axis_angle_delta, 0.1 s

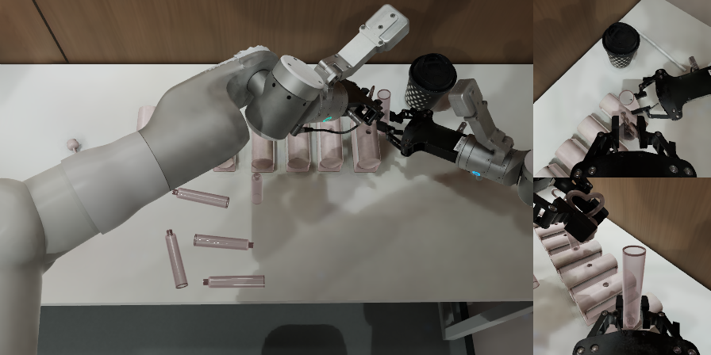R 606 -218 119, 55 78 -30, 81 -58 0, 19. L 591 -164 210, 47 -56 -68, -76 -65 1, 21. Camera 146 3 872, 42 -1 -91, 1 -100 2

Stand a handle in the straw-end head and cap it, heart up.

right position: -0.2 -0.1 -0.7; rotation: 0.97 -0.25 0.05 0.7; gripper: 0.7
left position: 0.1 -0.4 0.0; rotation: -0.63 0.59 0.50 0.3; gripper: 0.0
